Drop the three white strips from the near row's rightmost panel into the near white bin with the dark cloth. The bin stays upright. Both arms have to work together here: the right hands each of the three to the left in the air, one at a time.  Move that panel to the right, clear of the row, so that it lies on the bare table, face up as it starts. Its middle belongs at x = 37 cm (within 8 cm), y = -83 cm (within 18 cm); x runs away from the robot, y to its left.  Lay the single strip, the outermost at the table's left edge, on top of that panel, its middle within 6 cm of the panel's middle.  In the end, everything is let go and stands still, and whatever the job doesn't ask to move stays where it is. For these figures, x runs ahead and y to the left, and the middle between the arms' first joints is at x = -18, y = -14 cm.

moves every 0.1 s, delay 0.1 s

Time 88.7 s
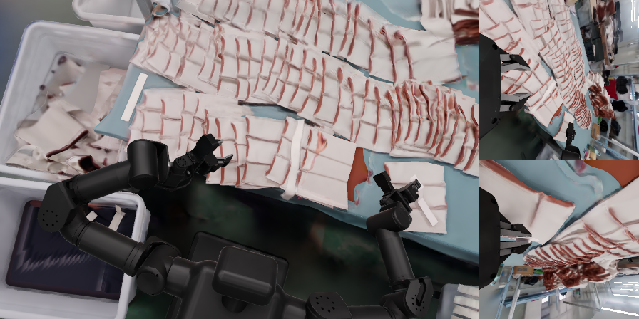C577 R671838302569549553545413521009e618779199 L487775320562564545559500419049e378745269

R491511508
R487513510
R494507506
R495505505
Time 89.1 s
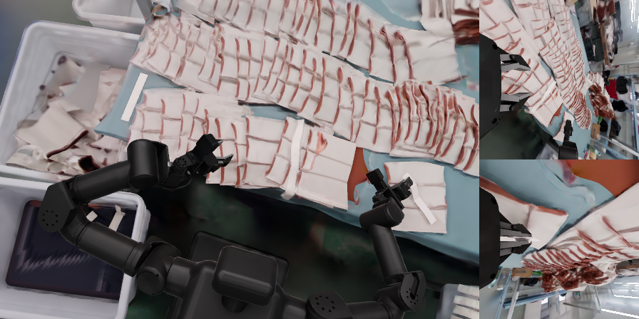C577 R666844305569550552546414522009e615784203 L487775320562564545559500419049e378745269

R495504505
R495505505
R497504504
R497503504
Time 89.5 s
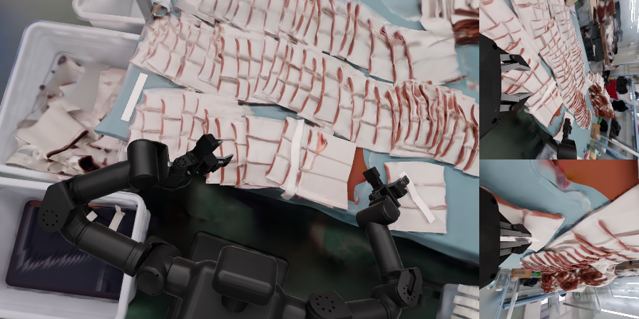C577 R664846307569550552546414521009e614786205 L487775320562564545559500419049e378745269

R497502504
R498502503
R499501502
R499501501500501500514
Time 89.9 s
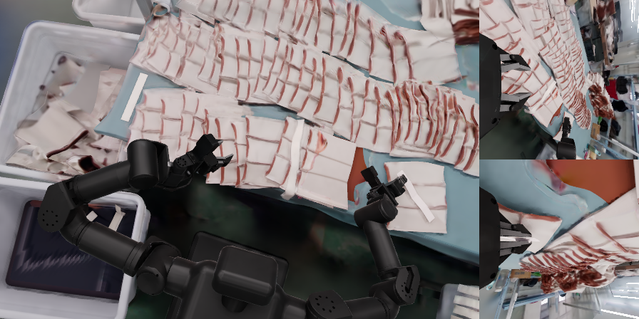C577 R662848308569550552546414521009e613787206 L487775320562564545559500419049e378745269

R499500502500501500514
R499500502500500500511
hold
hold
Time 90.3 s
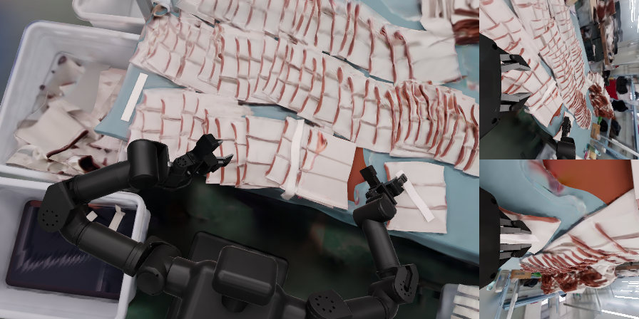C577 R662848309569550552546414521021e613787207 L487775320562564545559500419049e378745269

hold
hold
R496498498
R491498497
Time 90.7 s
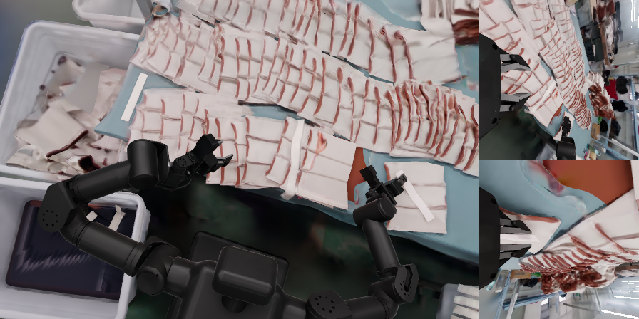C577 R662848309569550552546414521021e613787207 L487775320562564545559500419049e378745269

R482497494
R476497492
R472488492500496500528
R470480491500493501528
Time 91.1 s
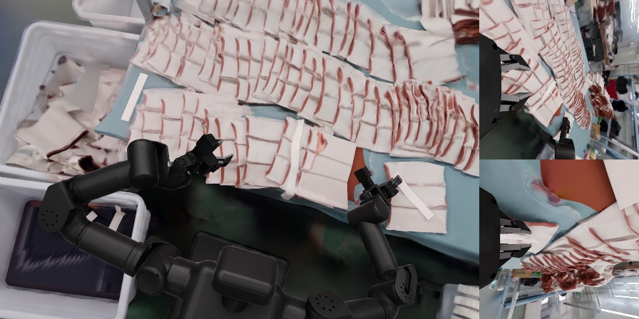C577 R654846307569550553546414522026e613787204 L487775320562564545559500419049e378745269

R470469491500491500519
R469465492500490500505
R473458492501488500500
R478451493502487499500
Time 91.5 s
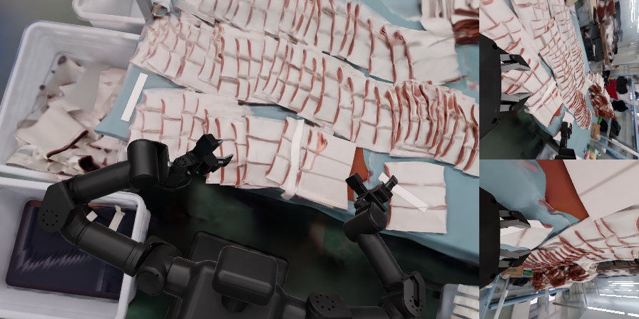C577 R642834303561550561543414528049e618779197 L487775320562564545559500419049e378745269

R487456495503490498500
R490466497502493498500
R494483498501496499500
R498493500
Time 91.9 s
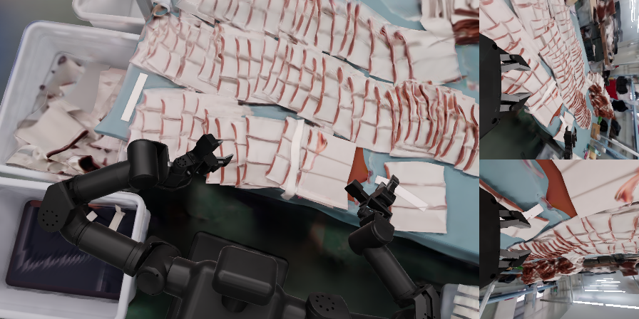C577 R637819301554548570538413531049e621769189 L487775320562564545559500419049e378745269

hold
hold
hold
hold
R502501498500502502473
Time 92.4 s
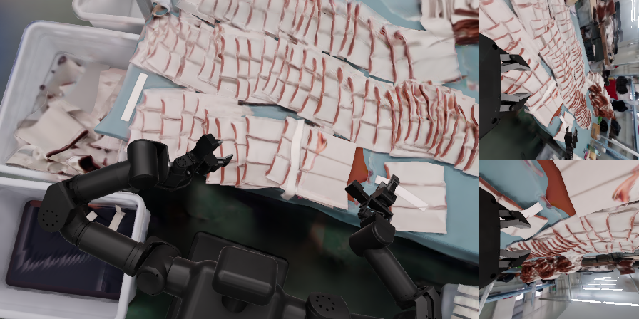C577 R636818301553547570537412530049e621768188 L487775320562564545559500419049e378745269

R504503496501503504473
R511505492504506508482
R516509488505508511500
R520509486505510512500
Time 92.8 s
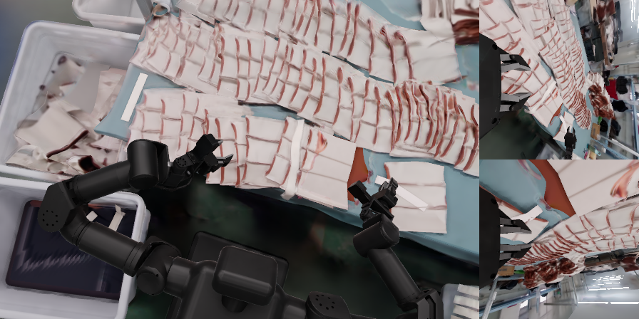C577 R637819300553549569545415526024e621767187 L487775320562564545559500419049e378745269

R520510485505510513500
R521510484505510513500
R522511483505511512500
R522511484505511512500
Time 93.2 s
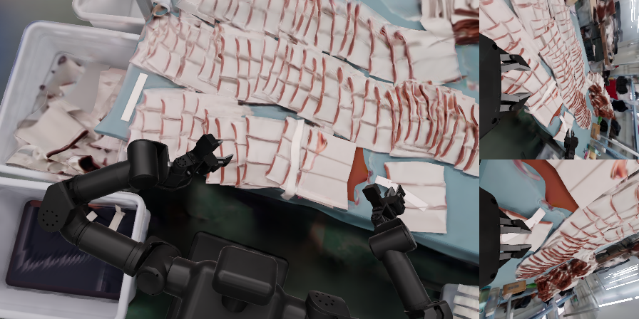C577 R645824293552554566566425510024e622761181 L487775320562564545559500419049e378745269

R521512484505510513500
R522511483505510513500
R521512482505510513500
R521513482505511513500
